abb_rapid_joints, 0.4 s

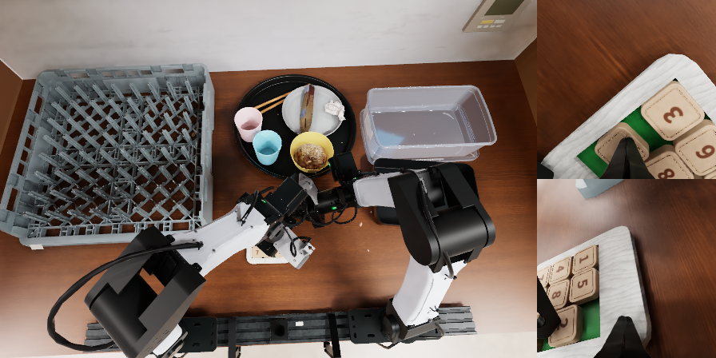R joints 13 117 48 -9 -60 -46, 272 -31 22, -10 87 -48, 88 -14 -45, 0. L joints -45 104 56 -34 8 87, 209 -4 27, -2 -20 -98, -72 68 -13, 0. Camera 68 25 794, 37 -1 -93, -5 -100 -1
T_ROB_R: MoveAbsJ [13.1,117.3,47.7,-8.6,-60.2,-45.6], vmax, fine, tool0;
T_ROB_R: g_MoveTo 0.0;
T_ROB_L: MoveAbsJ [-45.3,103.7,56.2,-34.2,7.8,86.6], vmax, fine, tool0;
T_ROB_L: g_MoveTo 0.0;

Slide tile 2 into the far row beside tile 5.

T_ROB_R: MoveAbsJ [13.1,117.8,47.4,-8.6,-56.2,-45.3], vmax, fine, tool0;
T_ROB_L: MoveAbsJ [-41.1,106.9,55.2,-28.7,3.1,89.4], vmax, fine, tool0;
